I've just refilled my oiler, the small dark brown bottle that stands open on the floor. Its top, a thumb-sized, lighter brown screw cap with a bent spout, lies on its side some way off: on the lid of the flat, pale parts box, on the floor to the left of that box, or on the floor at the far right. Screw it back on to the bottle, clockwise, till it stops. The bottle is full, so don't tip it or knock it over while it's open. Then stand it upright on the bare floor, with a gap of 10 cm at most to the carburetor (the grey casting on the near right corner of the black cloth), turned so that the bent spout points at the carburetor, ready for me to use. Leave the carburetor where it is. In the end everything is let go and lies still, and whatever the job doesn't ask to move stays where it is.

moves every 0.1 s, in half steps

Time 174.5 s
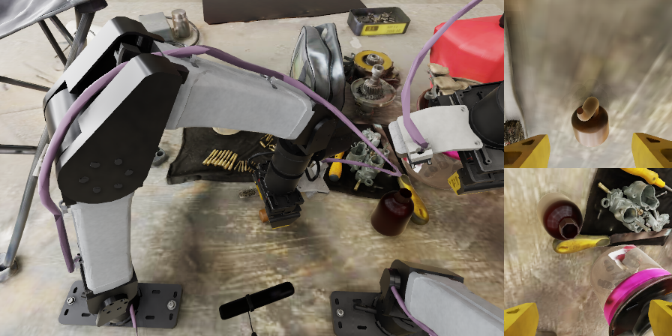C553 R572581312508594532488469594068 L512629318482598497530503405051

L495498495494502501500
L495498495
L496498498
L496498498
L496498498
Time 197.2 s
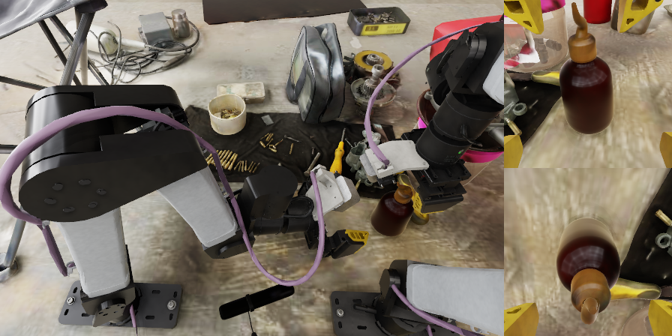C553 R571608315501600500485501599068 L551616310596521517518499402086

L500496504
L500494504
L500496504
L500496504
L500496502
L500496502
L500496502
L500496502
L500496502
R500508498500500500478 L500496502
R500514498498500500478 L500496500
R500520498500500500488 L500496500
R502522500 L500496500
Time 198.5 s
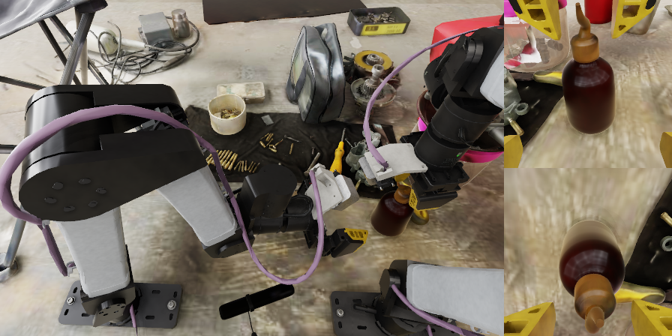C553 R571609314501600498485502599047 L551616311596520517518499402086

R502520502
R502518504
R502518504
R502516504
R504510504
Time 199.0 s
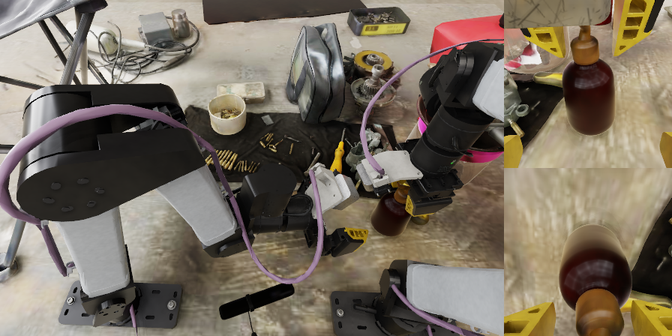C553 R571613314501600498485503599046 L551616311596520517518499402086

R504506504
R502504504
R502502502
hold
hold
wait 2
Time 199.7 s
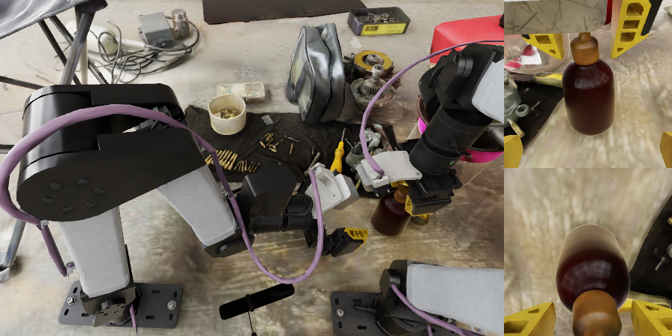C553 R571613314501600498485502599046 L551616311596520517518499402086

hold
hold
hold
hold
hold
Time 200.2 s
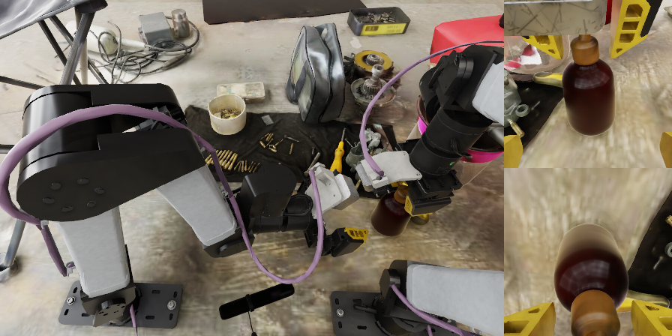C553 R571613314501600500485501599046 L551616311596520517518499402086

R500502500498500500460
R500500500498500500460
R500500500498500500473
R502500500498500500473
R502500500498500500473
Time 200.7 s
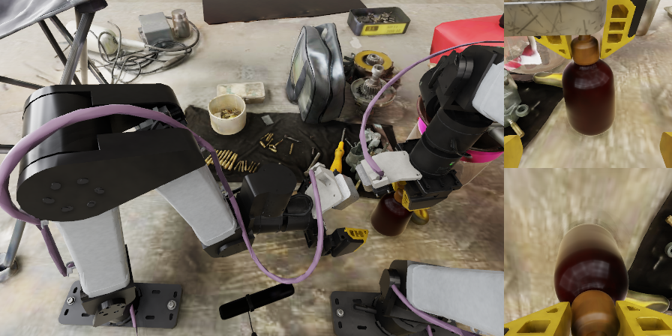C553 R571613314501600500485501599027 L551616311596520517518499402086

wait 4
R500504500
R500506500
R500506500500530500490
R502506500500560500490
R502506500500586500490
R500506500498600502490
R500506500498608502490
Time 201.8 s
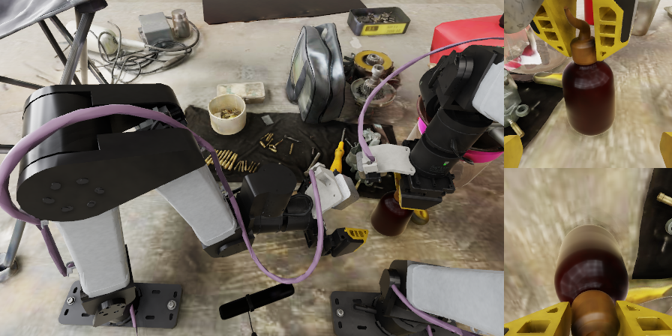C553 R571613314501600499520500598027 L551616311596520517518499402086

R500506500498612502490
R500506500498614500490
R500506500498614500490
R500506500498614500490
R502506498500614500490
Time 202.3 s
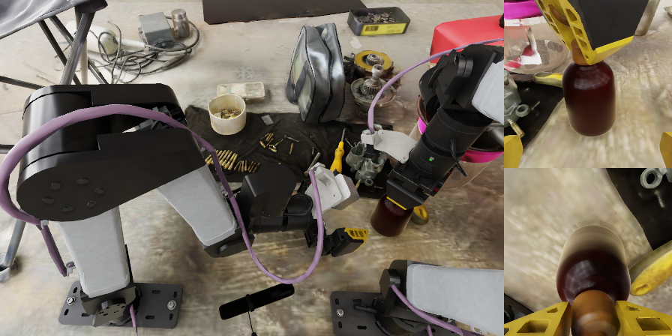C553 R570613315501600499575500566027 L551616311596520517518499402086

R502508500500616500490
R502508500500616500490
R502508500498616500490
R502508500498616500490
R504508500498616500490
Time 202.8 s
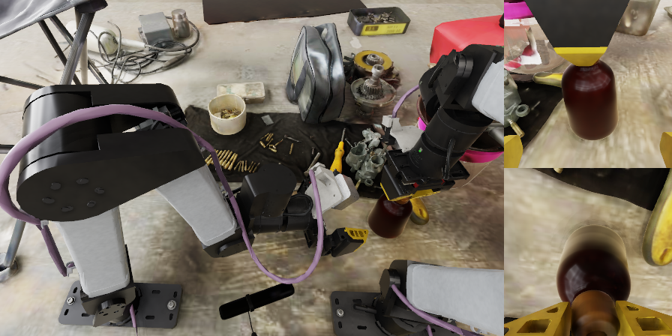C553 R570613315500600498600500508027 L551616311596520517518499402086

R504508498498616498490
R504504498498586498490
R504500498498556498490
R504500498498532498490
R504500496498520498490
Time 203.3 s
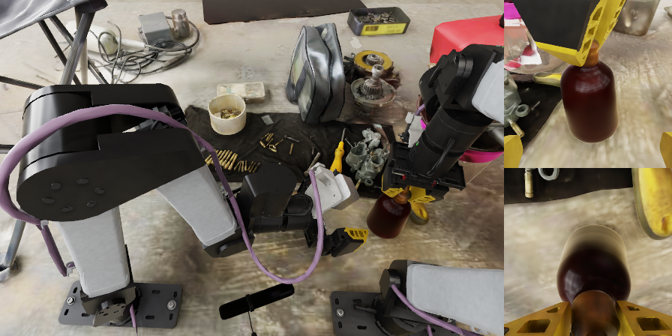C553 R570613315499600499595500469027 L551616311596520517518499402086

R504500498498512498490
R504500498498510498490
R504500498498508498490
R504500498498508498490
R504500498498506498490
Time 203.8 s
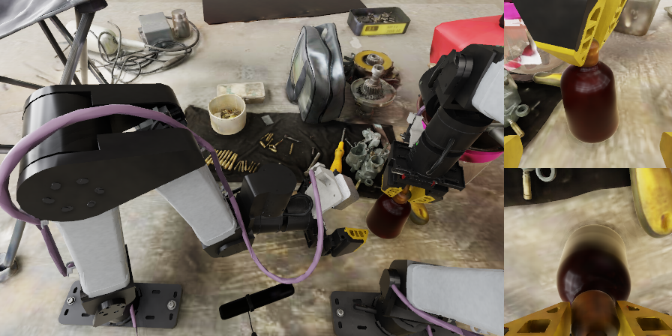C553 R570613315499600498594500467027 L551616311596520517518499402086

R504500498498506498490
R504500498498506498490
R504500498498506498490
R504500498498506498490
R504500498498506498490
R504500498
R504488498
R504478498
R502464498500508500490
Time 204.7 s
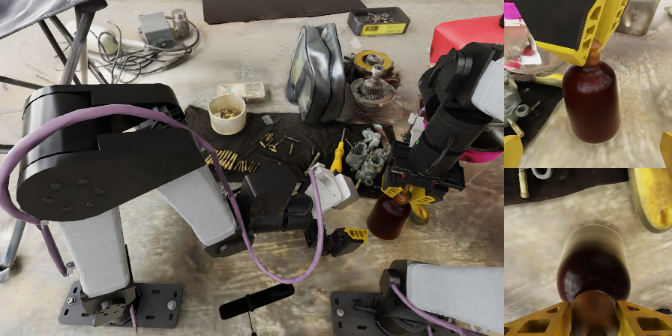C553 R570613315499600496593500464027 L551616311596520517518499402086

R504450502502516498490
R504444504504528498490
R504446504504536498490
R502452500502538498490 L530500505500500498500
R502456498502538498490 L559498511501498494500
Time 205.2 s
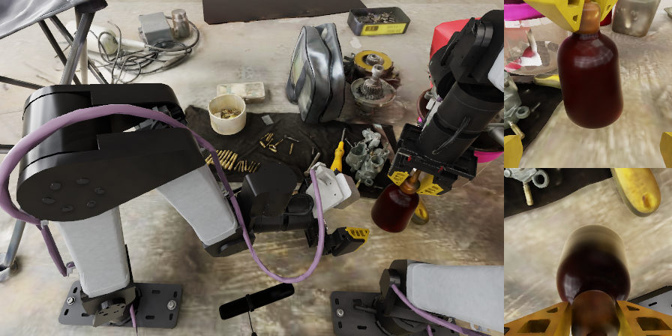C553 R570604315499600497585499448027 L553614312597518517518499402086

R502462498502532498490 L573500513501498494500
R502462500504534498490 L571518510
R502464500504532498490 L558526505
R504464502504530498490 L552530504496498504500
R504472502504520498490 L544532503495498505500
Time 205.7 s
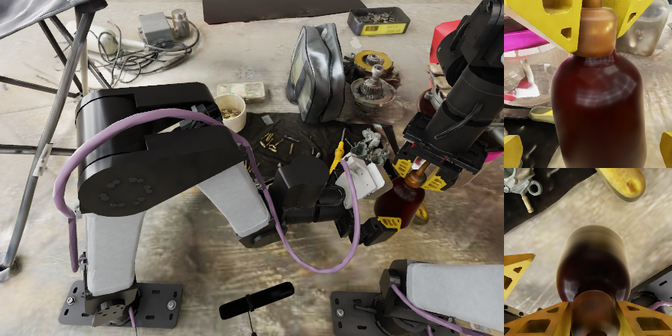C553 R570599315499600496574499432027 L565612315598513517518501402086

R504480502504512498490 L538536502495500505500
R502486502504506498490 L530536500495500507500
R504486504 L526536499495500507500
R503486506 L523534497495498507500
R503488506 L525534497495498507500
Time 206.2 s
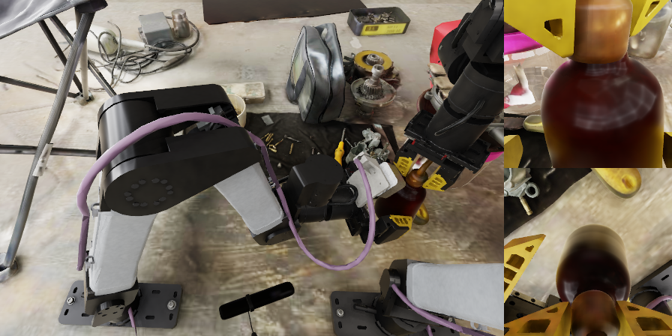C553 R570599315498600496571498429027 L570613316598513517517501401086

R504488504 L524534499495498507500
R504488504 L522534499495498507500
R504488504 L516536498495498507500
R504488504 L510536497495498505500
R504488504 L508534497495498505500
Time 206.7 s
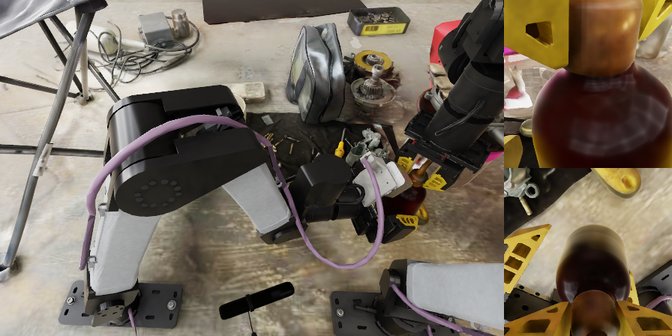C553 R570599315498600496570498429027 L573613316598514517517500402086

R504488504 L506532497497498506500
R502490504 L506528497
R502492502 L507526495
R500496500 L507526495
L507526495
L507526495
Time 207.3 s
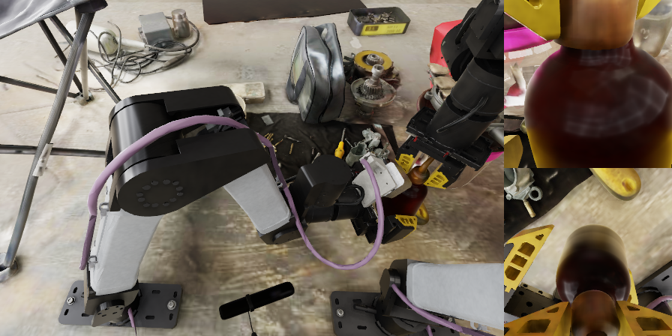C553 R570598315499600497570499429027 L573614316597514518518500402086

L507526495
L507522495
L504512496
hold
hold
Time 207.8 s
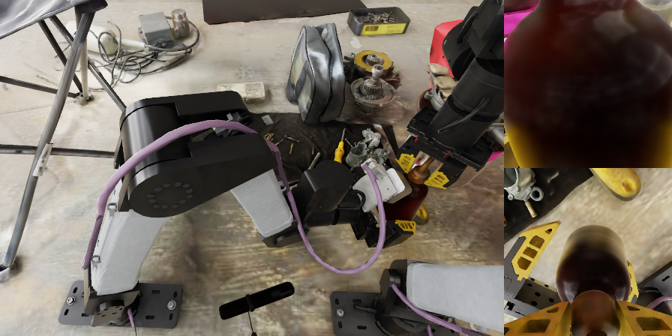C553 R570597315499600498570499429027 L573617315597517518518500402086

hold
hold
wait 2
L500502500498500500460
L500502500498500500460
L500500502500500500460
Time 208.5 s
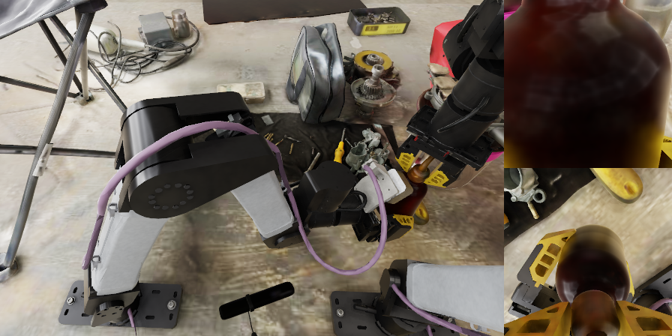C553 R570597316499600499571500429027 L574617315597517517518499402062

L500500504502500500460
L500500504502500500460
L500500504502500500460
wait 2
R500500496498528500490
R500500496498556500490
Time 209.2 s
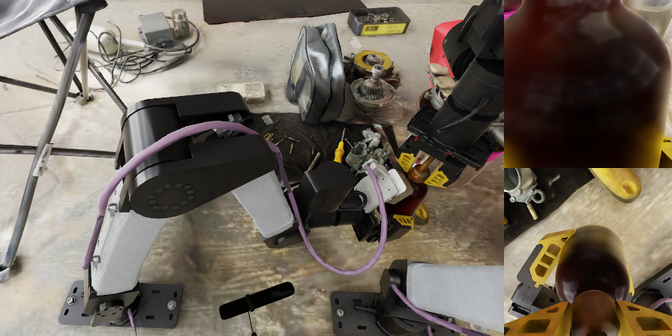C553 R571597316499600499568500427027 L574617315597516517517499401062

R500500498498582500490
R500500500500598500490
R500500502500608500490 L497500506
R500500504502616500490 L497500510504494500490
R499500508504600502490 L496500514504492500490
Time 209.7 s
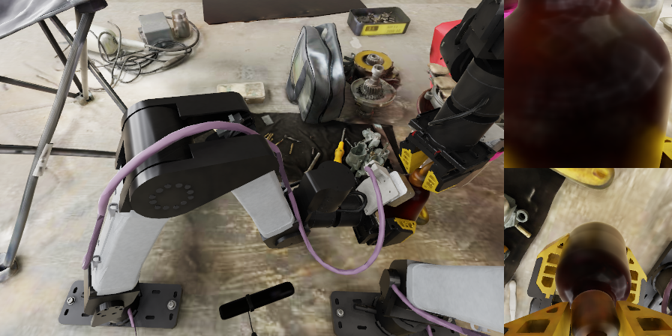C553 R571597314500600496535496406028 L574617312598516512512497401062

R501500512506578501490 L496500518504488500490
R500500514506558501490 L496500520504488500490
R500500514506542503490 L496500520504488500490
R500502514506532503490 L496500520504488500490
R500500514506528501490 L496500518504488500490
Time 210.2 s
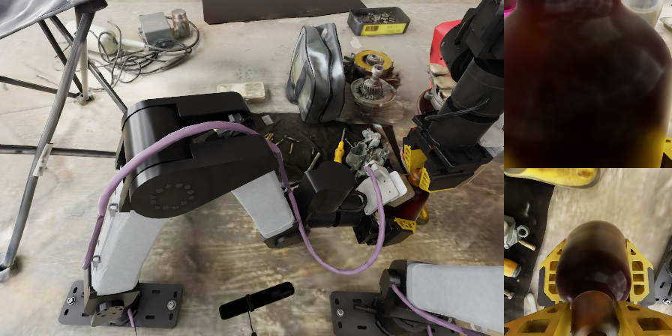C553 R571597314500600496516496401027 L574617312598516512512497401062

R500500514506526501490 L496500518504488500490
R502500514506524501490 L496500518504488500490
R503500512506522501490 L496500518504488500490
R503500512506522501490 L496500518504490500490
R503500512506522501490 L496500516504490500490
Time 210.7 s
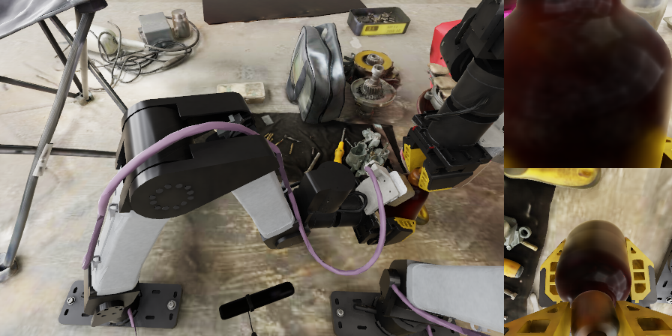C553 R571597314499600497515497401027 L574617313598516514514497401062

R503500510504522500490 L496500514504492500490
R503500510504522500490 L497500512502494500490
R503500508504522500490 L497500512502494500490
R503500508504520500490 L497500510
R503500508502520500490 L497500510
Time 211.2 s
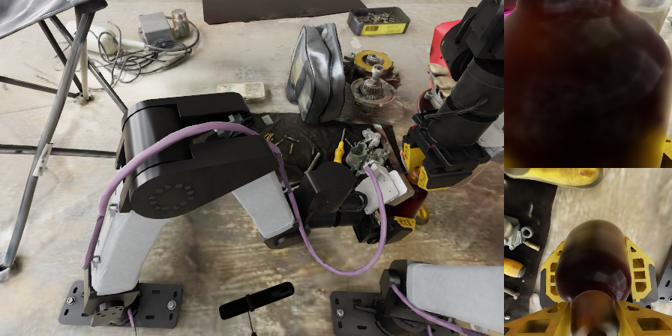C553 R570597315499600497514497401027 L574617314598516515515498401062

R503500506502520500490 L497500508
R503500506502520500490 L497500508
R503500506502520500490 L497500508
R503500506502520500490 L497500508
R503500506502520500490 L497500508
R503500506502518500490 L497500506
R503500506502516500490 L497500506
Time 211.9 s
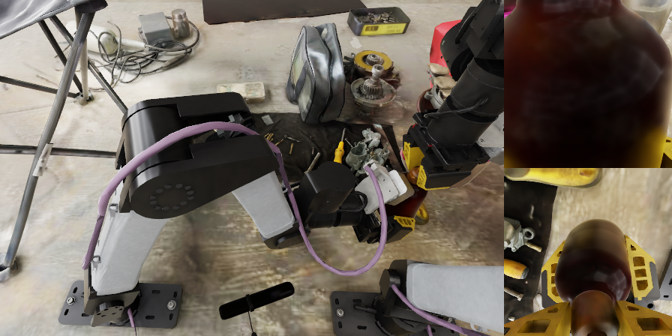C553 R570597315499600498510498401027 L574617314597516516516499401062

R504500504502512500490 L498500504
R504500504502510500490 L498500504
R504500504502508500490 L498500504
R504500504502508500490 L498500504
R504500504502508500490 L498500504
R504500504502508500490 L498500504
R504500504502508500490 L498500504
R504500504500508500490
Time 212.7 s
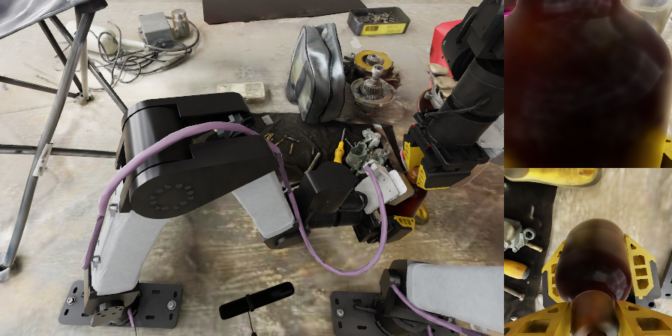C553 R570597315498600498509498400027 L574617314597516516517499401062

R504500504500508498490 L498500504
R504500504500506498490
R504500504500506498490
R504500504500526498490
R504500504500546498490
R504500504500564498490
R504500504500576498490
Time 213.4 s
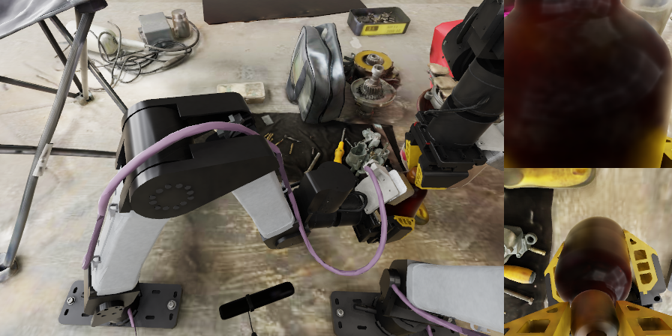C553 R570597315498600498495498400028 L574617314597516516517499401062

R505500505500564498490
R506500503500546498490
R506500503500530498490
R504500502500520498490
R504500500498512496490
